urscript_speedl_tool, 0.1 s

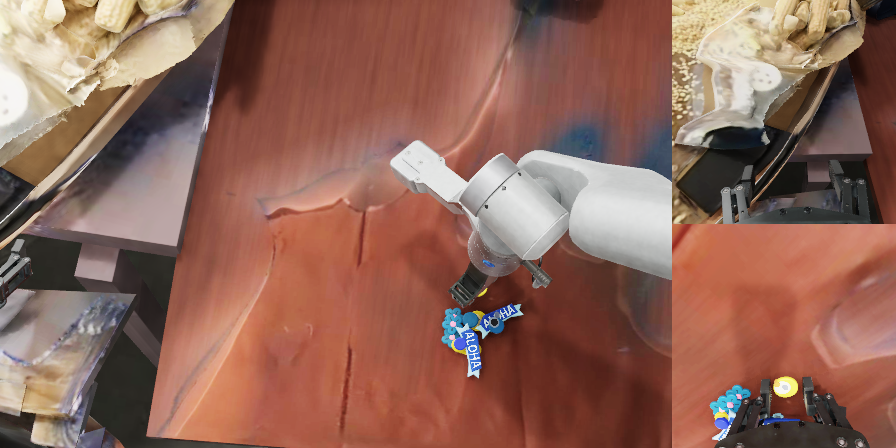R 160 1138 302, 0 100 0, 73 0 69, 29. L -339 950 284, 8 57 81, 99 1 -10, 70. Camera 1151, 0 95 31, 100 0 0

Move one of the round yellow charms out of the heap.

speedl(in_tool([0.000, 0.000, 0.000, 0.00, 0.00, 0.00]), a=5) # right
rq_move(201) # right
speedl(in_tool([0.000, 0.000, 0.000, 0.00, 0.00, 0.00]), a=5) # left
rq_move(0) # left
